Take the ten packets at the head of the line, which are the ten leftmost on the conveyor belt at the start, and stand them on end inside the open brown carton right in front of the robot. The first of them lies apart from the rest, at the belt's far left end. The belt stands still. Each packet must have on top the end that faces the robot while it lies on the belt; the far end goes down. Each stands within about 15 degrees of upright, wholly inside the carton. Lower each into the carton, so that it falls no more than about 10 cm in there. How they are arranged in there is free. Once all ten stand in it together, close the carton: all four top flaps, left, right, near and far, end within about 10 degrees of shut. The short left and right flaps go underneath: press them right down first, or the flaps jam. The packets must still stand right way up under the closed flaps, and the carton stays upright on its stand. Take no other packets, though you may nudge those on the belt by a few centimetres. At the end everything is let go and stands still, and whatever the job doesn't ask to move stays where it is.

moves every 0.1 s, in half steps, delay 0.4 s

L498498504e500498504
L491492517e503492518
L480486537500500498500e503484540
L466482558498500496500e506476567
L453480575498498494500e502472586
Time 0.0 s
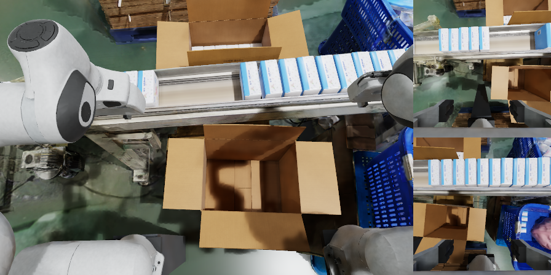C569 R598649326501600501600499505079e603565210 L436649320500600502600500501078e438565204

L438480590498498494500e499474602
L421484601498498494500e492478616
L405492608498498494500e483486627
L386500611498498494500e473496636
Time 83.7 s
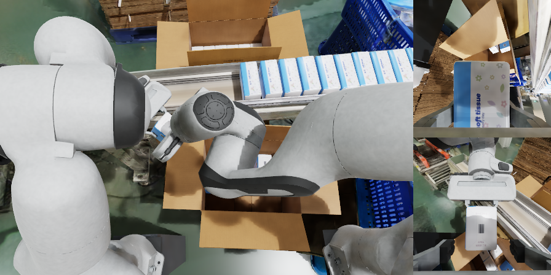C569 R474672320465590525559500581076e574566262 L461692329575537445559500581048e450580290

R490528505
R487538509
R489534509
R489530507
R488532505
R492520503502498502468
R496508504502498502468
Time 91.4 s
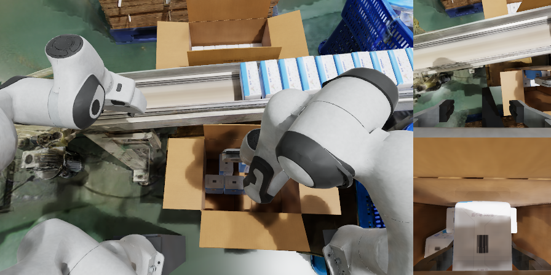C569 R531759321501600507600499497049e548607294 L429677336500600500599500486077e424559239

R496560500
R496560504
R498560504
R498548504
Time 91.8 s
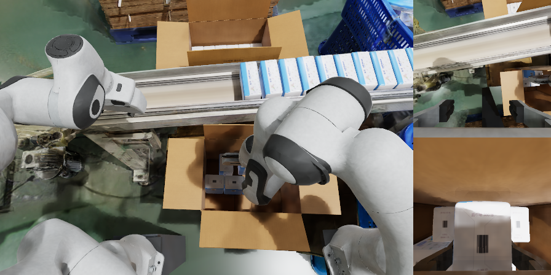C569 R532769321501600507600499497049e545617297 L429677336500600500599500486077e424559239

R496536502
R496516500
R496504498
R500498498500502500520
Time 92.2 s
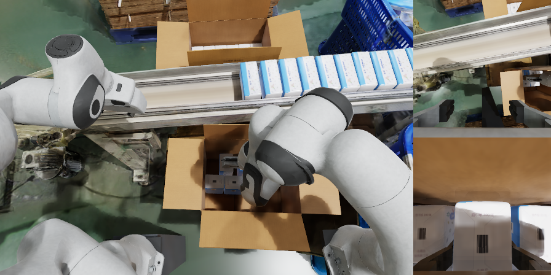C569 R532783321501600507600499497049e543629298 L429677336500600500599500486077e424559239

R498496498500502500520
R498496498500500500514
R500496498
R500452496
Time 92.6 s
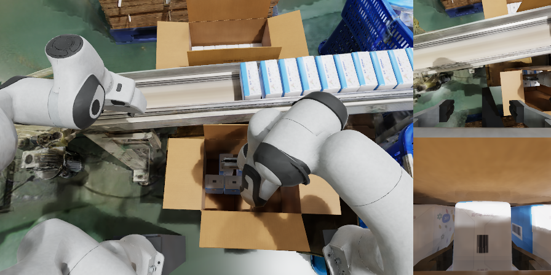C569 R531785322501600507600500497054e543633299 L429677336500600500599500486077e424559239

R500408496
R499376488
R503384480
R501394478
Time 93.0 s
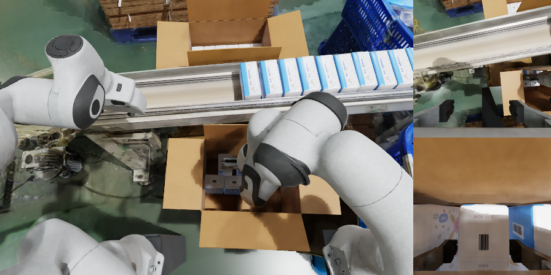C569 R531784321501600508600500497069e543630298 L429677336500600500599500486077e424559239

R503394480
R501390486500500500510
R503390488500500500510
R502390494500500498508
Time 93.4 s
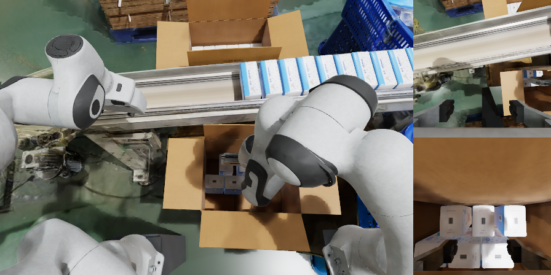C569 R531761319500600507600500497069e546609294 L429677336500600500599500486077e424559239

R502390496
R500390498
R504390498
R504390500
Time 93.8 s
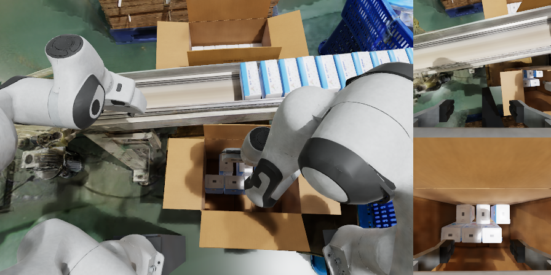C569 R531736317500600508600500497077e556586282 L429677336500600500599500486077e424559239

R502390498
R502390498
R504392498
R504436500
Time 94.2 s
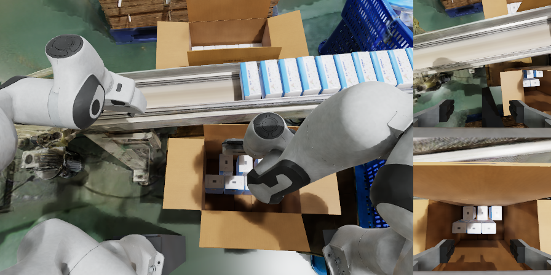C569 R531716317500600508600500497077e568571270 L429677336500600500599500486077e424559239

R502482498
R500514500
R496506502
R498498502
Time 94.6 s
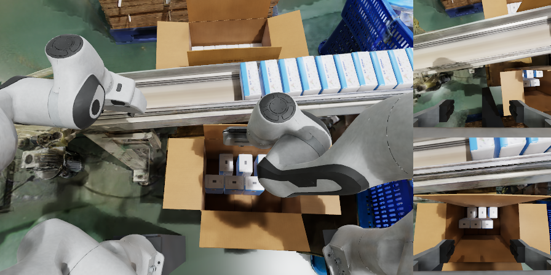C569 R531692317500600508600500497077e586561258 L429677336500600500599500486077e424559239

hold
hold
hold
R497498510e496502504
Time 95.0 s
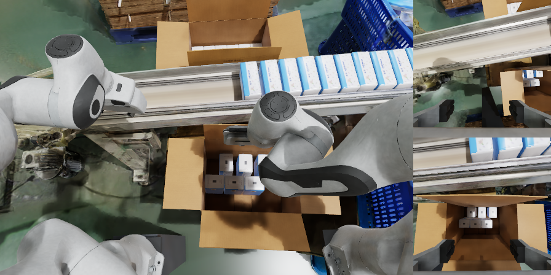C569 R531694317501600508600500497077e588560257 L429677336500600500599500486077e424559239

R490496533500498496500e483506511
R483496567503496492500e468512528
R475498597501494488500e455520547
R473502610499492488500e456528563
R470502618497492488500e463536578
R470502624495494492500e476542589
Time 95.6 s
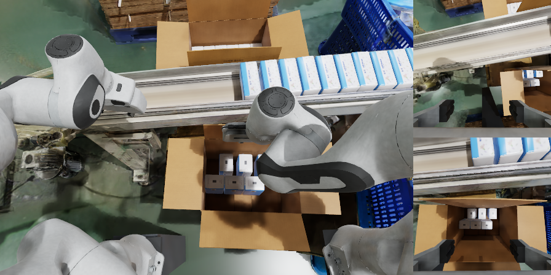C569 R530693321502600508600498498077e586561259 L429677336500600500599500486077e424559239

R476502625492496495500e493548598
R484500623490496501500e510548597
R491494612490498503500e522548588
R496490596491500507500e529542574
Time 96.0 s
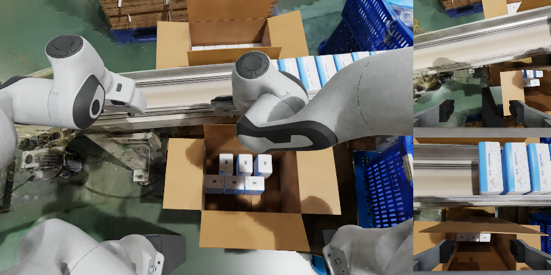C569 R525693343509599508599490503077e579567272 L429677336500600500599500486077e424559239

R503486576496502506500e530532554
R505492546498502506500e520520531
R499498514e507510513
R492502497
